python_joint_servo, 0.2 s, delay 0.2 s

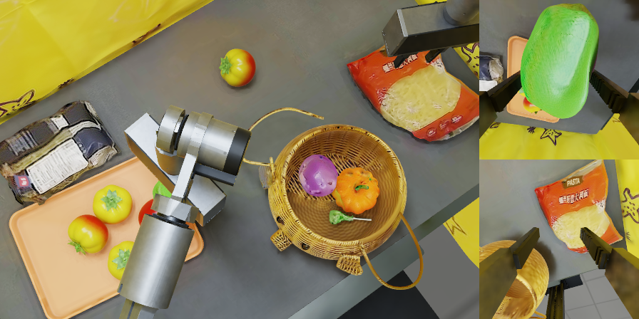R joints 148 -87 -84 -77 -3 131 17, 460 -332 182, 6 2 -100, -40 -91 -4, 49. L joints -147 -108 145 -50 -34 103 28, 499 120 162, 0 9 -100, -99 -15 -2, 71. Camera 287 146 1116, 21 -14 -97, -57 -82 0
right.servo_j([2.577, -1.526, -1.472, -1.341, -0.050, 2.284, 0.291])
right.gripper.move(0.049)
left.servo_j([-2.570, -1.893, 2.527, -0.880, -0.586, 1.796, 0.483])
left.gripper.move(0.071)

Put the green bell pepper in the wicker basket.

right.gripper.move(0.050)
left.servo_j([-2.622, -2.113, 2.558, -0.923, -0.849, 1.783, 0.141])
left.gripper.move(0.045)
